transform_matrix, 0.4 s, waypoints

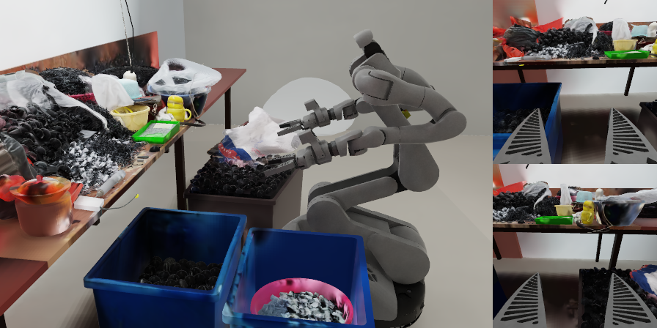R 345 -255 11, 94 1 -34, 1 -100 1, 119. L 345 261 10, 94 0 -35, -1 -100 -2, 119. Base. Camera 170 1975 651, 14 -93 -34, -99 -15 0
right matrix: 0.343 0.013 0.939 0.345 0.011 -1.000 0.010 -0.255 0.939 0.007 -0.343 0.011; gripper: 0.119
left matrix: 0.349 -0.005 0.937 0.345 -0.016 -1.000 0.000 0.261 0.937 -0.015 -0.349 0.010; gripper: 0.119
base: 0.000 0.000 0.000

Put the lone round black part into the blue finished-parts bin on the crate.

right matrix: 0.342 0.013 0.939 0.345 0.011 -1.000 0.010 -0.255 0.939 0.007 -0.343 0.011
base: 0.005 0.003 -0.005
